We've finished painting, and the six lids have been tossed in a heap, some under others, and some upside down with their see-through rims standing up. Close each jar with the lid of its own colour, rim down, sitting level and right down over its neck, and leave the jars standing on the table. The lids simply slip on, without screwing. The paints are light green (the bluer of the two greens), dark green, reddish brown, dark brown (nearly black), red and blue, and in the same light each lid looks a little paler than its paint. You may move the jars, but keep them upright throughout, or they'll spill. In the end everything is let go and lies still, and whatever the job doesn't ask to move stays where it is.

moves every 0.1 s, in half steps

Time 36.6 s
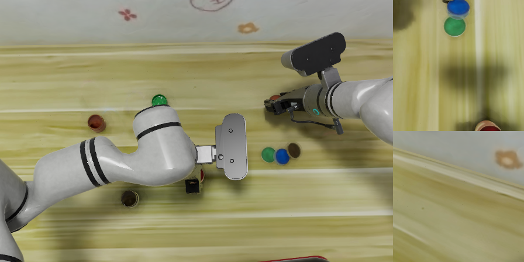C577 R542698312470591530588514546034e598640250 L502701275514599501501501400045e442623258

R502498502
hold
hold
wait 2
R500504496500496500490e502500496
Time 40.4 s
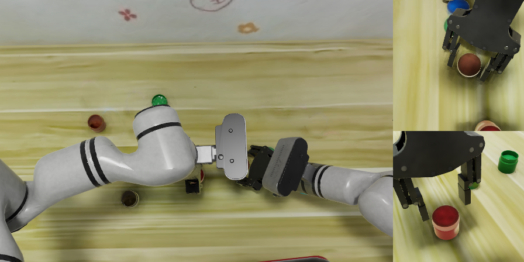C577 R524713282441577526540500591046e603648217 L502701275513599501501501400045e442623258

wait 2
R502488500
R500476500
R502470502
R504472502
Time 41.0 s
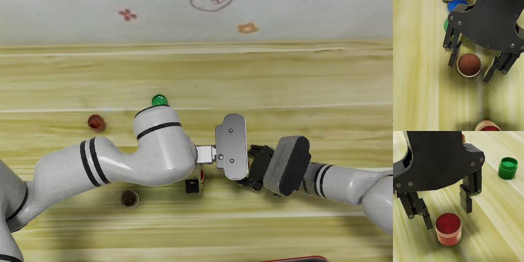C577 R524709281441576526541501591046e603647217 L502701275513599501501501400045e442623258

R504482502
R504494502
hold
hold
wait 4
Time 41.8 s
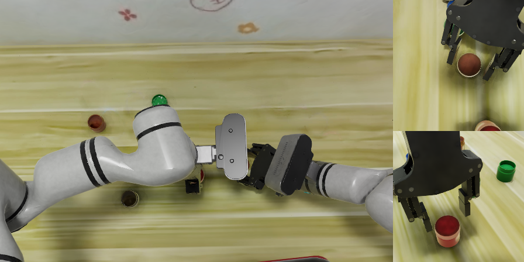C577 R524707281441577526540500591046e604647218 L502701275513599501501501400045e442623258

hold
R504500498498500498500e500500502
R514500499496500496500e500500506
R528500498495502492500e501500508
R543502495491504485500e501500512
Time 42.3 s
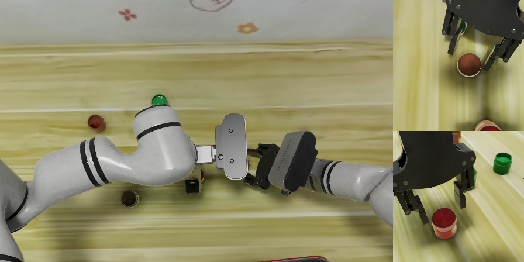C577 R529707281445580524542502591046e604647219 L502701275513599501501501400045e442623258

R557500495487504481500e499500518
R569496494486506479500e498500522
R579494492486510475500e500498522
R587490489484512473500e500498522
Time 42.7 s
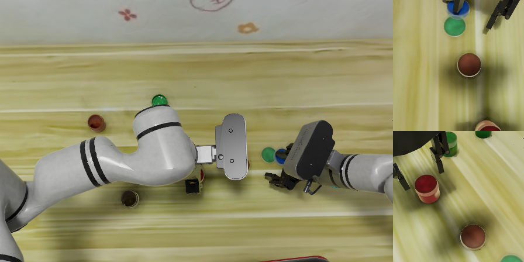C577 R544707279461591517549504587046e604647223 L502701275513599501501501400045e442623258

R593486487484514473500e498498524
R594482483486516475500e500498520
R590478479486518475500e500496520
R584476477486520477500e498496522
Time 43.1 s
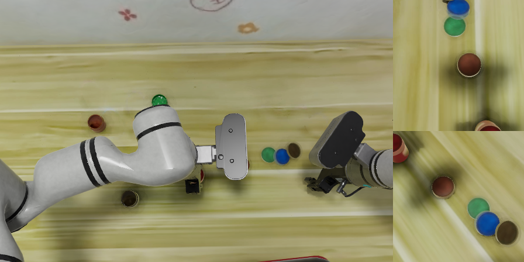C577 R564702276481598511561503579046e604646227 L502701275513599501501501400045e442623258

R572474478490518479500e499498518
R560478481491514483500e499498514
R543484485493510487500e499498512
R525490490497508492500e500500506
